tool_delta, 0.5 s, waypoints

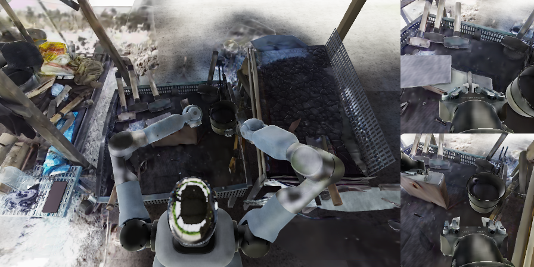R 164 1028 715, -22 81 54, 91 -4 42, 59. L -95 1077 831, -19 83 53, 92 -4 39, 11. Camera 1816, 0 83 56, 100 0 0

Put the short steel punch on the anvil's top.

R500500500500499501501 L490498510500500500489
